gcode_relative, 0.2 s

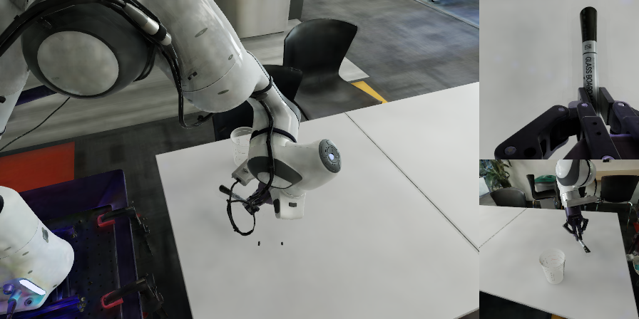R 513 32 52, -29 44 -85, 84 54 -1, 15. Camera 297 -445 761, 26 65 -71, 93 -36 1

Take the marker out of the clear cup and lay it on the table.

G91 G1 X-2.6 Y-3.3 Z-8.8 A0.7 B0.6 C0.0 S0.2
